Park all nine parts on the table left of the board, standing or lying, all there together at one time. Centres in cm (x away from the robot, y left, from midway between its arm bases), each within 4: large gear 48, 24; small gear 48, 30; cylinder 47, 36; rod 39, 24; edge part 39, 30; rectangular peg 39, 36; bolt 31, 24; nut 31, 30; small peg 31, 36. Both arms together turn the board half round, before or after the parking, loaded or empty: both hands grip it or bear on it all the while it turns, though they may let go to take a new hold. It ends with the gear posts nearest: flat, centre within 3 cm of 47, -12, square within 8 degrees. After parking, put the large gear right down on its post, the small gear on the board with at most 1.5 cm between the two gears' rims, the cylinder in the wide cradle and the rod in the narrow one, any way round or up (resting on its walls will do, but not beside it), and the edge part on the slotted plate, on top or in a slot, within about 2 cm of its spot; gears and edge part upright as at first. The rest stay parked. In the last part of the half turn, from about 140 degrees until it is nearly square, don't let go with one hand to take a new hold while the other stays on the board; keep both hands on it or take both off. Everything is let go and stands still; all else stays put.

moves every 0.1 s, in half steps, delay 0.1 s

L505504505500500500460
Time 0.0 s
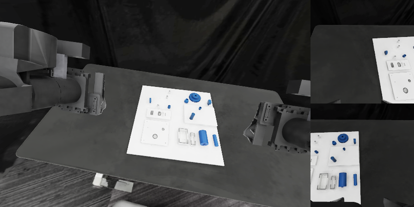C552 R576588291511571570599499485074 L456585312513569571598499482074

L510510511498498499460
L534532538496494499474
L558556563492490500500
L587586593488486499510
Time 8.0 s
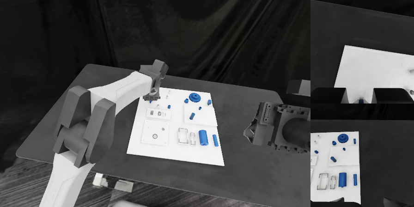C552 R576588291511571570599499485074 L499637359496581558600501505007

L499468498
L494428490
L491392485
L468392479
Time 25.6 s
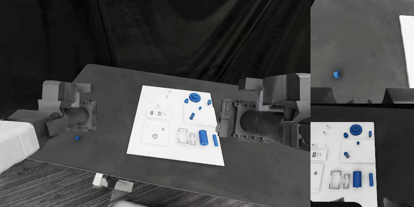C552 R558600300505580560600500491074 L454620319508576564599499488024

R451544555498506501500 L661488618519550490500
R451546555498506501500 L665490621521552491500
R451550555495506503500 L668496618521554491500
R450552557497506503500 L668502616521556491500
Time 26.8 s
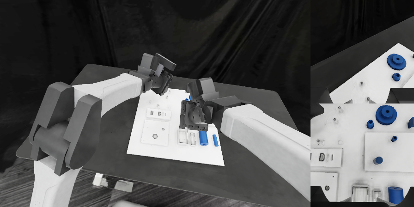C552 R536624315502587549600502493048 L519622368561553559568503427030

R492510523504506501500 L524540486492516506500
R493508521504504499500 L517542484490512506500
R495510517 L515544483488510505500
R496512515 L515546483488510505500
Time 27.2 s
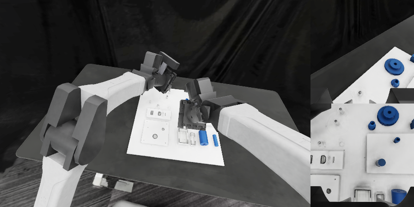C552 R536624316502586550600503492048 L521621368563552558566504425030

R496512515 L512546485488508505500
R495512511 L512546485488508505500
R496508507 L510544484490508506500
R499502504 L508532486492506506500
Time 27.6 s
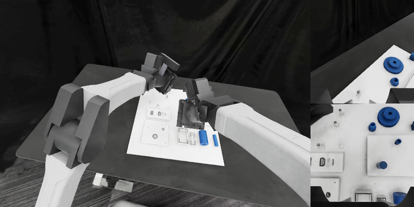C552 R535626317503586551600502491048 L521626367563556554564502423030

L506510491
L504492499
L503484505
L498488506
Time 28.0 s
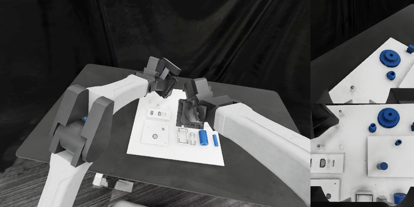C552 R535625318503586551600502491048 L522628366563558552562502422030

L498490506
L498490506
L498490506
L498490506
L498490506
L499492504
L499492504
L499492504
R501508498496500499500 L499500504
R501514498 L499506504501498498500
R501530496490500497500 L499522504498498499500
R502544494488500497500 L501538502496498501500
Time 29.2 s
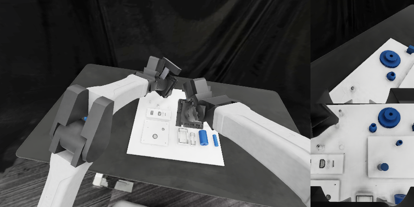C552 R535627318503586550600502491048 L522628366563557552562502422030

R502548494488500497500 L501550502
R500544492490500497500 L501560502493498502500
R500530494 L499562502493498502500
R501520498 L498556501493498502500
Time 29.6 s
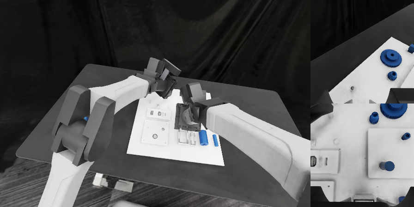C552 R535634318505589545600499491048 L522632366563558551562501422030

R501512498 L499540502
R501512496 L499530502
R502514494 L501526502
R503514490 L499526504
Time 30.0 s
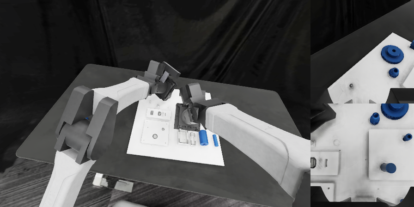C552 R535634319504588547600500491048 L522633366563559551562501422030

R503514490 L499526502
R503514490 L499526502
R503514488 L500524500
R503514488 L498520499
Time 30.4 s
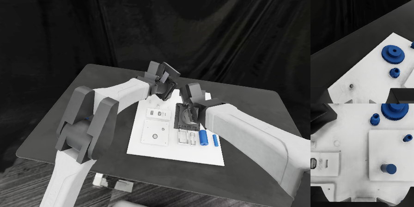C552 R535634319504588547600500491048 L522635366563559551562501422030

R503510488 L498510499
R502504494
hold
hold
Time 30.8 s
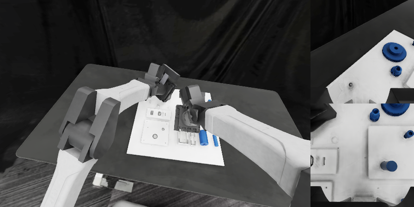C552 R535635318505589546600500491048 L523637366562559551563501422030

hold
hold
R501500498498500499460 L498500499500500500470
R500500500498500499460 L498500499500500500470
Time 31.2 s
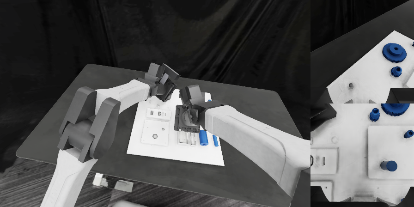C552 R535636318505589546600500491037 L523637366563559551563500422015

R501500498498500499464 L498500499500500500485
R501500498498500499465 L501500498500500500494
R501500498498500499465 L501500498500500500494
L501500498500500500494
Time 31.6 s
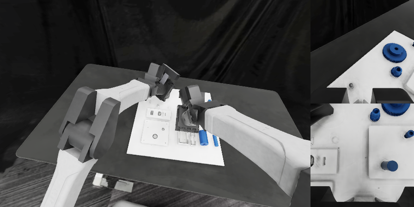C552 R535636318505589546600500491036 L523637366562559551563501422006

R501494498 L499496498
R501490498 L498490499
R501474498 L498476499
R499458498 L499460498
R499454498 L501454498
R501450498 L501450498
R502450499 L498450499
R500450500 L499452502
R499450502 L501450502
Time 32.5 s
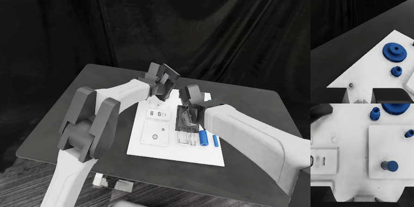C552 R535636317505590544600500490035 L522637366562561550563500422006

R499450502 L501450502
R501450502 L501450502
R501450504 L501450502
R501452504 L503452505
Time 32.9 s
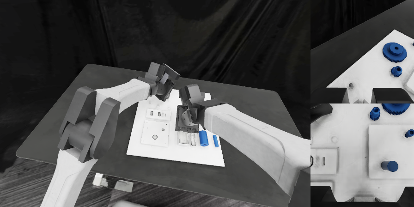C552 R535635316505590543600500490035 L522636365561562549563499422006

R502458507 L503454505507500498494
R501464511508500500490 L504456507509500496494
R503468513510500501490 L503458511509500496494
R502470515511498499490 L505460512509500496494
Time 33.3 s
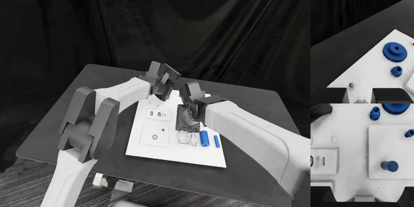C552 R535633315505591540599500490035 L522636364561563548563498422006

R500472515511498499490 L505460512511500497494
R500472515511498499490 L505460512511500497494
R502474515510500501490 L505462514512502495494
R502478515510500501490 L507466514512502495494
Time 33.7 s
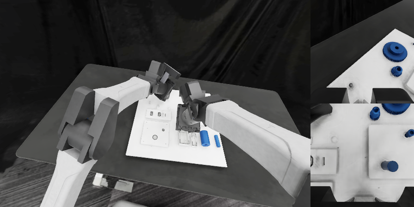C552 R535631316505591541600499491035 L522634364561563548563499423006

R500484515508500500490 L507476512509502496495
R497492512506502502490 L505486512507502496494
R496498509 L506494510505502497494
R496500509 L506496510505502497494
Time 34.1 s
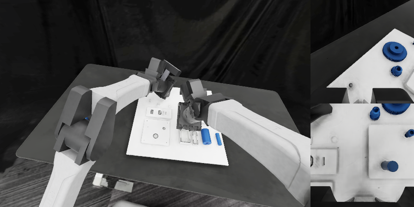C552 R535630316505590543600499491035 L522632364561562549563499423006

R497500510 L506498508505502497494
R497500510 L506498508505502497494
R497500510 L506498508505502497494
R496500507 L504498507
R495500505 L503500505
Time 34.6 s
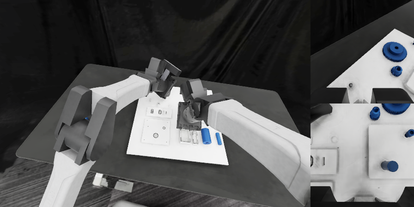C552 R535630317505590544600499491035 L523631365562561550563500422005

R495502503 L501504502
R495502503 L502504501
R498502501 L502506501
R498502501 L500506500
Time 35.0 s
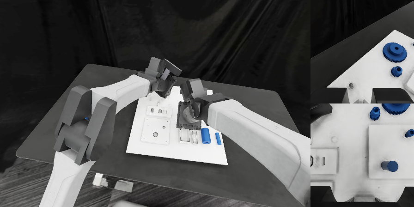C552 R535629317505590544599499490035 L523630366562560551563501422005

L501506498
R496502501 L501506498
L501506498
L501506498
L501506498
R500502500500496500490 L499506498
L497506495
R505502497502486501490 L487506486498496499495
R510502492502476501490 L477506477498494499495
R520502487502458501490 L459508458498488501495
R523502481502446501490 L445506442495482503494
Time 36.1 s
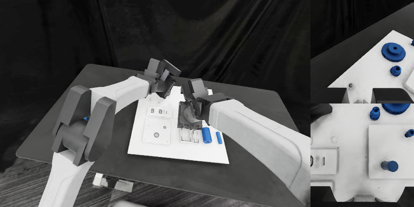C552 R537630317502590544600499496035 L521631364562558552563501423006

R530496481504436501490 L438500428493478502494
R532492488506432500490 L441492427496476501494
R534490496511430499490 L443488423498476499494
R532492498511430499490 L444490419498476499494
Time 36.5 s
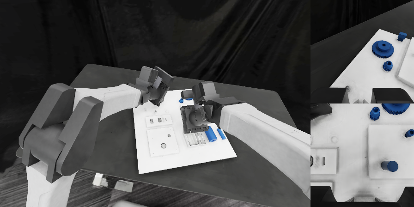C552 R541630313487591540597502526035 L512631354557559557570501429006

R529496499511430499490 L449498410496476501494
R526500496509430498490 L452504405493474502494
R524502494507430498490 L458510398493474502495
R523502491502432499490 L464514392491474502494
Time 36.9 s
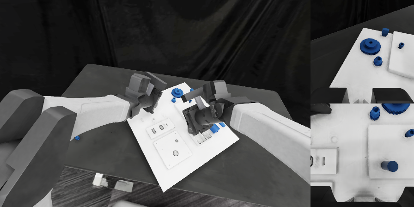C552 R545629314474589537582500557035 L504629342551558564577502436006

R521502491500432500490 L471516387492474500494
R518502494498432499490 L475516388492472500494
R510508503499432502490 L477518391492470500495
R501518504497430503490 L475526388491470504495
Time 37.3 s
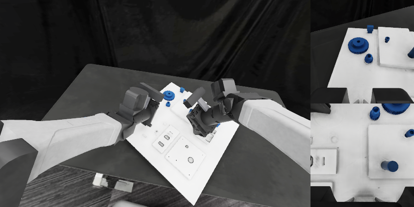C552 R549626314466589529560497580035 L502626327547556569582501443006

R493526502495428505490 L479534383488470505494
R488532497492430506490 L484538378486472505494
R486532492490430506490 L490536378486472505494
R482530491490432506490 L496534379487472503494
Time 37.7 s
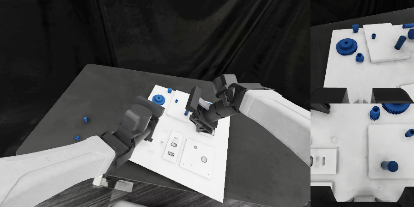C552 R550626316460590516529496596035 L502627312538556574588502453006

R476528490490432506490 L500534380489472503494
R471530486490432508490 L502534381488472505494
R467534483488434507490 L503534383488472505494
R463534482487436509490 L502534389488472505494
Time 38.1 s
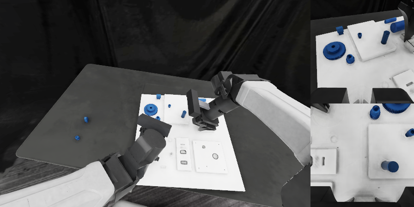C552 R551625317459591503496495600035 L506626297532555577592501461006

R459534481487446509490 L497534406488474505494
R457532481487456509490 L491534423490476506494
R463530484487470509490 L481530447490478506494
R469526486487482511490 L478524465494482509494
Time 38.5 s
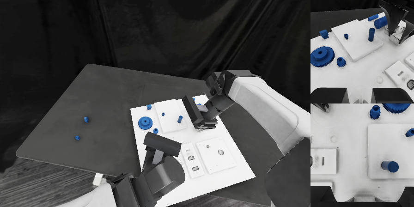C552 R548626316461592491470497595035 L511628286528557577594498467006

R475524485487492511490 L475522477494484509494
R480524482486498513490 L473522483495488511494
R480526480486500513490 L473522485495490511494
R482526481484502512490 L473522485496490514494
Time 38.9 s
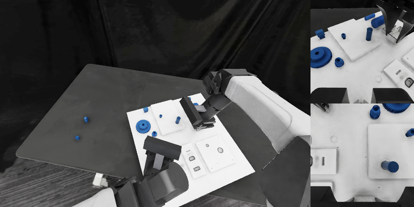C552 R547626317462592490467496594035 L511628285527557578595497469006

R480524480487502511490 L473522485496490514494
R482520483487502511490 L474520487496492514494
R485510486492502508490 L477518492497494512494
R490502491494502507490 L481514495497496510494
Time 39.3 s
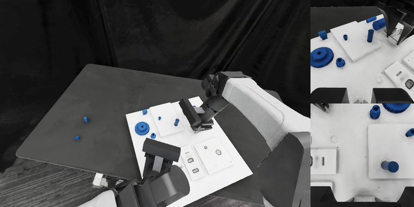C552 R546630315459590486466500594035 L509629284524558578596498472006

R494496492 L485514496497498510494
R494496492 L486514496497500510494
R496496493 L488514497498500508494
R496496493 L488514497498502508494
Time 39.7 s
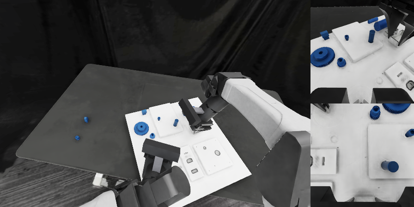C552 R545630315458590486467499594035 L509628284522558578596499473006

R498496493 L491514496497502505494
R498496493 L491514496497502505494
R498496493 L491514496497502505494
R497496495 L493512496497502505494
R497498497 L493512496
L495512497
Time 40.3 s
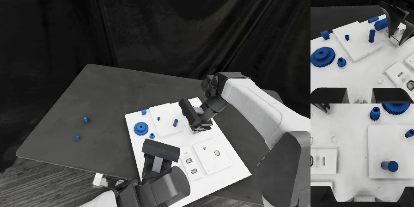C552 R545630315457589485467500594035 L508629283522558578596500473006

L495510497
L495508497
L496506499
L496506499
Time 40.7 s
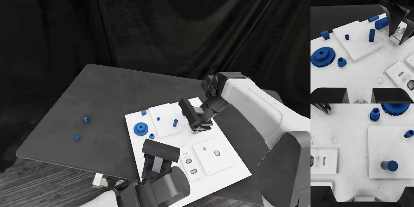C552 R545630315457589485467500594035 L508629283522559578596500473006

L497506497
L497506497
L497506497
L497506497
L497506497
L497506497
L497504497
L497504497
L498504499
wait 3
R502504501 L496508499499500504494
R502510501498500499490 L497514497
R501524496494500498490 L493526496497500510494
R502536492490500497490 L489534495495500511494
R503544490488500497490 L485540496494498515494
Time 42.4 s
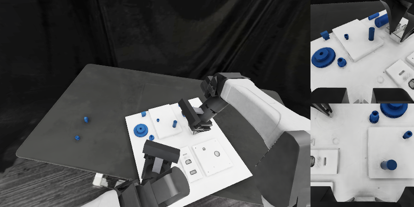C552 R545632314456588483467502594035 L508633283520561577596503472006

R503546490488498497490 L483540495494498515494
R505544489488500497490 L481540493494498517494
R508542484486502496490 L478540490494498517494
R509532482487502495490 L476534490492498516494
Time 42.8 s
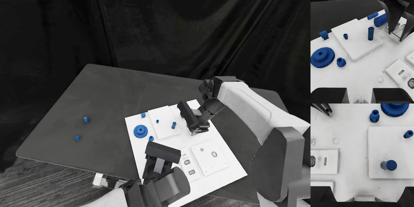C552 R544635315455588482466502594036 L508635283519561577596504473006

R509528482487502495490 L476532490492498516494
R507528481487502495514 L478532490492498516524
R509526482487502495513 L478530490492498514524
R508506484491502494513 L482508491495498511521
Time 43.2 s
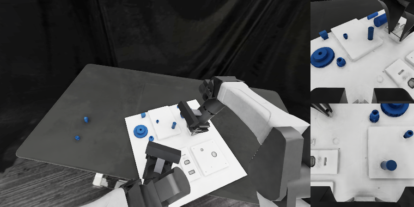C552 R543634316453587484468500595048 L507637283518562577596507472028

R518494480492498490500 L491476496498498501500
R522472481497496487500 L499444496500498492500
R524444488505494487500 L506414502504498486500
R527450476505498487500 L512408516506500483500
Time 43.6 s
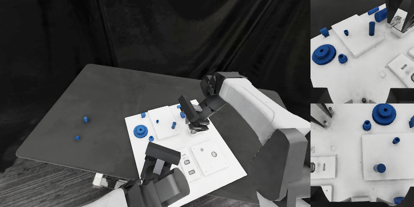C552 R542628317450586487470498595047 L505634282518563575595508471030

R528466462503502488500 L517416529506502483500
R530498425499518498500 L509434562505512489500
R530532394495532505500 L497446592503522495500
R527548387499546512500 L505444615505534495500
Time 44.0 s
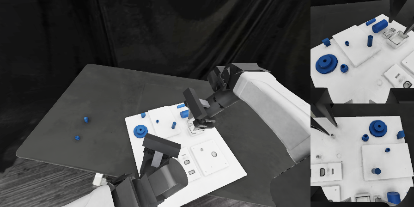C552 R541618307445583492478495597047 L504628288522564574595505468030

R522542407510558517500 L529432625509546490500
R507536432519564522500 L558430618509554488500
R494536445521568524500 L567440608509558490500
R481538460520570526483 L572454589508560492518
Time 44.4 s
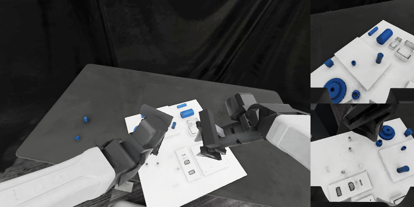C552 R540618288433573513510491599047 L505623306536565567587503451030

R473542468518572527483 L573464577508558494518
R462542480515574529493 L581472560507556496509
R451538489515576529508 L588476552507554496500
R443536504513582528500 L594484535507552498500
